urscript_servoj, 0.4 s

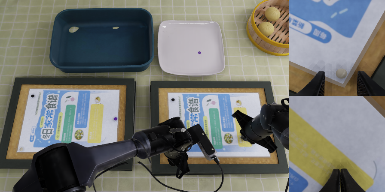R joints -3 87 -42 -1 44 46, 253 -309 42, 9 0 -100, -73 -68 -6, 0. L joints -66 119 -90 2 60 -2, 192 -88 47, 4 -8 -100, -89 -45 0, 30. Camera 3 -7 866, 41 1 -91, 2 -100 0
servoj([-0.0511, 1.5221, -0.7408, -0.0163, 0.7714, 0.8036]) # right
rq_move(255) # right
servoj([-1.1460, 2.0695, -1.5775, 0.0326, 1.0546, -0.0332]) # left
rq_move(177) # left

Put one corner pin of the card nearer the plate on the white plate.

servoj([-0.0562, 1.5454, -0.7394, -0.0088, 0.7590, 0.8077]) # right
servoj([-1.1457, 2.0862, -1.5570, 0.0364, 1.0218, -0.0361]) # left
rq_move(255) # left
